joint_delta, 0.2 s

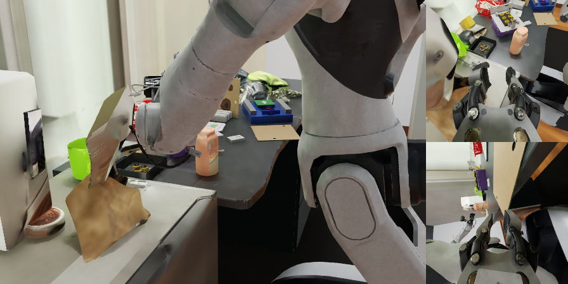R joints 32 37 -91 -85 36 -57 19, 130 -365 32, 81 51 -29, -22 -20 -95, 23. L joints 63 2 -23 -111 46 -23 28, 309 258 180, 43 -80 -42, -88 -47 -1, 34. Camera -169 1136 543, 36 -86 -35, -92 -39 -1

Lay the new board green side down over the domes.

R544572535555547499618499 L500500500500500500500499
